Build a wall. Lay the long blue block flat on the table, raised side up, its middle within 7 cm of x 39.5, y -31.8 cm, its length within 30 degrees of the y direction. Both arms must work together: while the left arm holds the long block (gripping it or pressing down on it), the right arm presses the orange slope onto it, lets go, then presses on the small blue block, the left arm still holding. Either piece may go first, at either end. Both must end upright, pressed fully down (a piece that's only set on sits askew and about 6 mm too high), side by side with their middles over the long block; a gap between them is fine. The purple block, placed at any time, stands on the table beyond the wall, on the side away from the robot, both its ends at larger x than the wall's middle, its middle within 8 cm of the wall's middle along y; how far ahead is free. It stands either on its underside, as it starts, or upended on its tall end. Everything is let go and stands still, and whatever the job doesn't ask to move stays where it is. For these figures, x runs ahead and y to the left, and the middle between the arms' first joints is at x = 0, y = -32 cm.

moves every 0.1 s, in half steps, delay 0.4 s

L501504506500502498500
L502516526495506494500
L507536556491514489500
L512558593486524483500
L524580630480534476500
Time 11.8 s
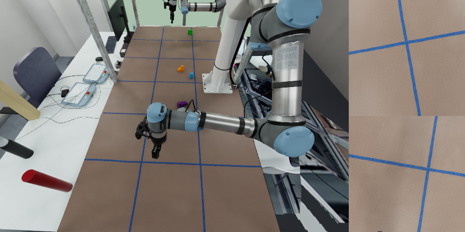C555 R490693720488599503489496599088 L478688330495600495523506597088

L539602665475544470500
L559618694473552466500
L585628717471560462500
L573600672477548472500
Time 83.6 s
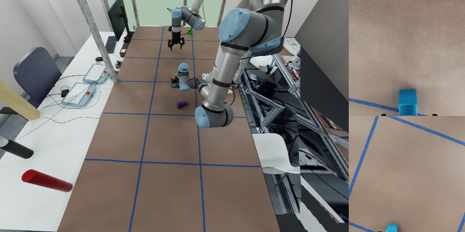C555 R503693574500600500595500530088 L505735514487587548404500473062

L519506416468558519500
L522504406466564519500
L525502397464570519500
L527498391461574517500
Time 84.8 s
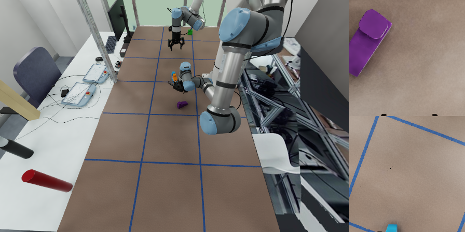C555 R503693574500600500595500530088 L513736484493598520413484547062

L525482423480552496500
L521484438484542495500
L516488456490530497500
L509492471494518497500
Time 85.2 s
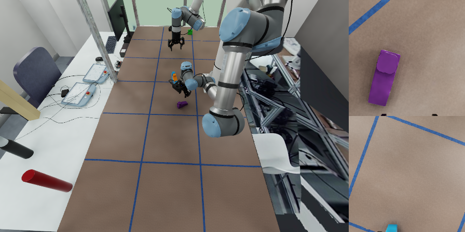C555 R503693574500600500595500530088 L517734471497600508431492572062

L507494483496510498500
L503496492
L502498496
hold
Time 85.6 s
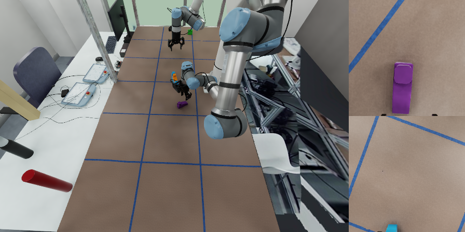C555 R503693574500600500595500530088 L519732463500600501446499584062

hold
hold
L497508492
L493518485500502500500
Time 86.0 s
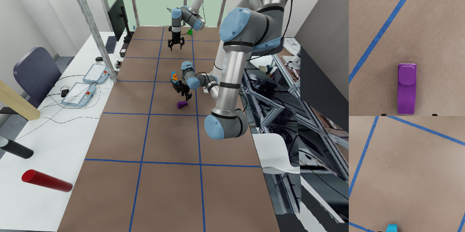C555 R503693574500600500595500530088 L520731462500600500449500586062

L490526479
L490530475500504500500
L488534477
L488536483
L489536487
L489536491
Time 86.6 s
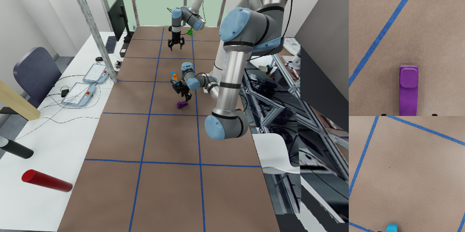C555 R503693574500600500595500530088 L519733460500600500449500586062

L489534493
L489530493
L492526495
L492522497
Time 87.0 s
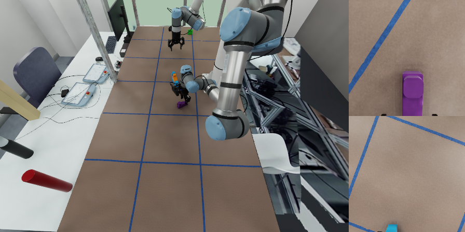C555 R503693574500600500595500530088 L518737458500600500450500587062

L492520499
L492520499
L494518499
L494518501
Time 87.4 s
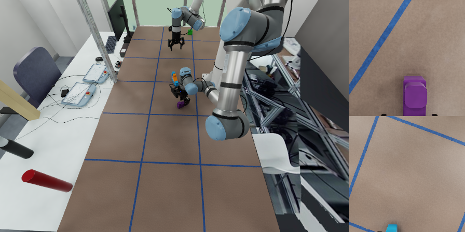C555 R503693574500600500595500530088 L517740457500600500450500587062

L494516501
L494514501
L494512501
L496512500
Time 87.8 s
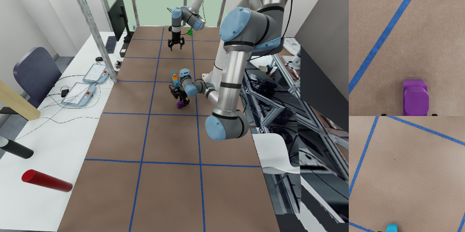C555 R503693574500600500595500530088 L516743456500600500450500587062

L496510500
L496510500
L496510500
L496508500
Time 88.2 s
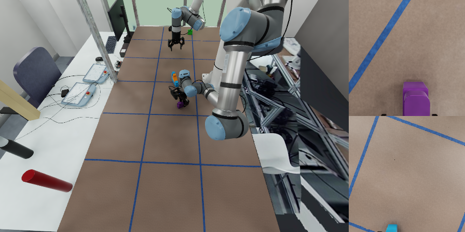C555 R503693574500600500595500530088 L516744456500600500450500587062

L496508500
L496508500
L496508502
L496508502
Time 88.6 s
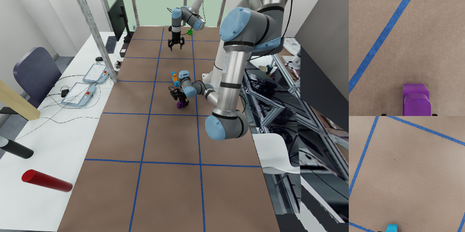C555 R503693574500600500595500530088 L515746456500600500450500587062

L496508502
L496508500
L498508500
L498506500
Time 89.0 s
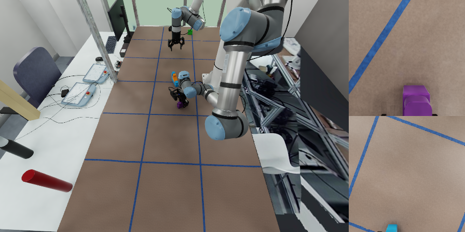C555 R503693574500600500595500530088 L515747456500600500450500587062

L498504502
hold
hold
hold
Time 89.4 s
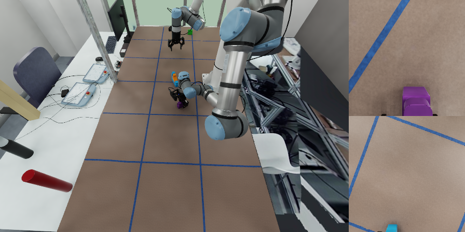C555 R503693574500600500595500530088 L515747456500600500450500587062

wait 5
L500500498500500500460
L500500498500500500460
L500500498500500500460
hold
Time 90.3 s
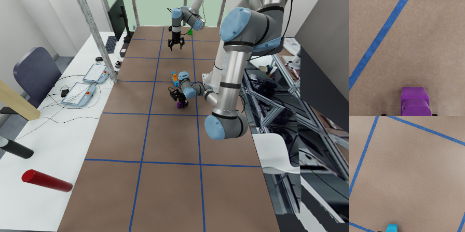C555 R503693574500600500595500530088 L515748456500600500450500587062

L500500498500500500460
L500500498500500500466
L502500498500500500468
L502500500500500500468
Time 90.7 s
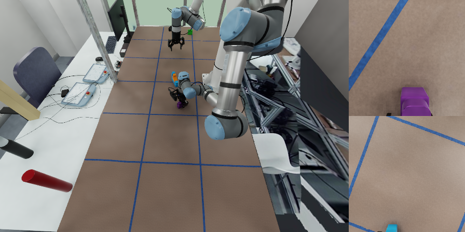C555 R503693574500600500595500530088 L515748456500600500450500587042

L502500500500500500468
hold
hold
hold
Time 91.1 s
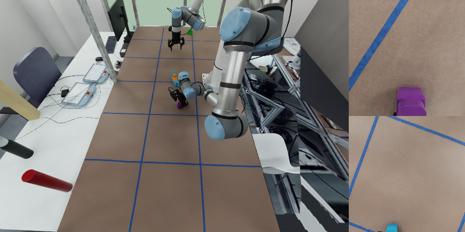C555 R503693574500600500595500530088 L514748456500600500450500587032

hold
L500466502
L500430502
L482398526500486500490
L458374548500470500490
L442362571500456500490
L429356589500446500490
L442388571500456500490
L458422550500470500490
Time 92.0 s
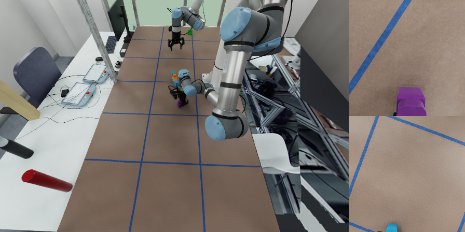C555 R503693574500600500595500530088 L514741457500600500449500586032

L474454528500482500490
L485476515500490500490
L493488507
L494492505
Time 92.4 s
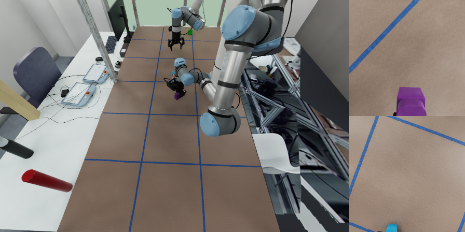C555 R503693574500600500595500530088 L507726465500600500434500575032

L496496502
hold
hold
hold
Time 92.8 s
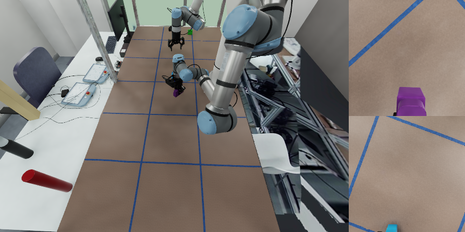C555 R503693574500600500595500530088 L505722468501600500430501571032

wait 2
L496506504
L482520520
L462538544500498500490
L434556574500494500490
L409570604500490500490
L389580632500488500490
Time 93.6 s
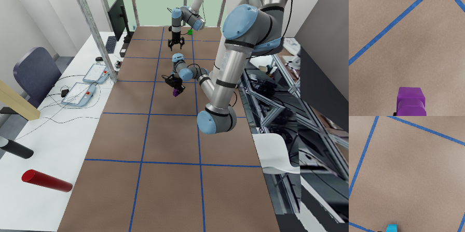C555 R503693574500600500595500530088 L505722469500600500429500571032

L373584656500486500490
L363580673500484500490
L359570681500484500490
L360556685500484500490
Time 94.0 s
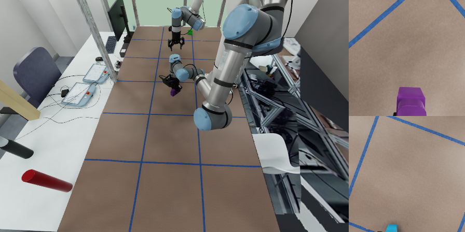C555 R503693574500600500595500530088 L498728476500600500428500569032

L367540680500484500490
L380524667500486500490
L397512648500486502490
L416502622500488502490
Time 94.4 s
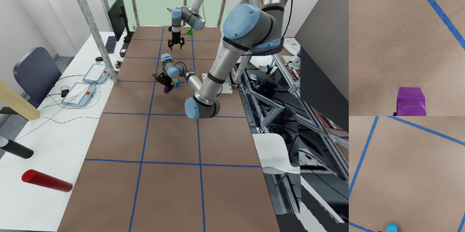C555 R503693574500600500595500530088 L482738496500600500424501565032

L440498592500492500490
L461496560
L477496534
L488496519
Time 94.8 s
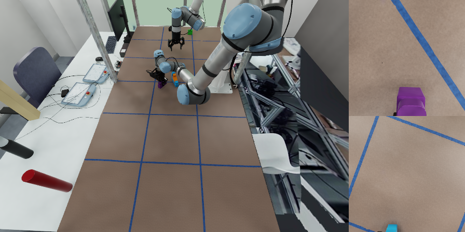C555 R503693574500600500595500530088 L468742516500600500420500560032

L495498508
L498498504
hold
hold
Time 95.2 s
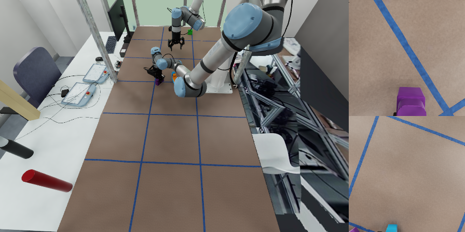C555 R503693574500600500595500530088 L462742524500600500419500558032

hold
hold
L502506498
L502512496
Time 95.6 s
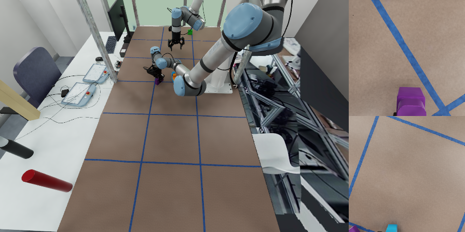C555 R503693574500600500595500530088 L461742526501600500418501558032

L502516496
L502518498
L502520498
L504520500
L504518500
